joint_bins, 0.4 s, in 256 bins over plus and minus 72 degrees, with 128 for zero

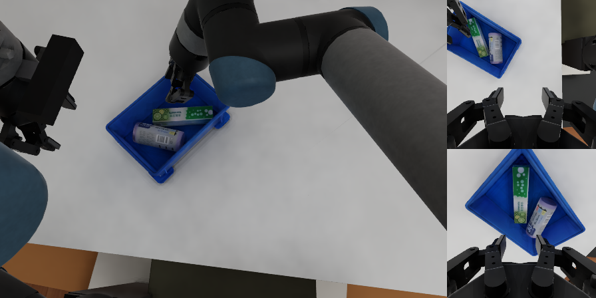R joints -163 -73 103 -123 -66 97, 478 143 166, -8 40 -91, -98 -18 0, 45. L joints -202 -118 118 -90 -90 75, 322 264 308, 0 0 -100, -99 12 0, 56. Camera 149 3 758, 33 4 -94, 11 -99 0

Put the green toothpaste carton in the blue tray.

128 128 128 128 128 128 133 128 128 128 128 128 128 169
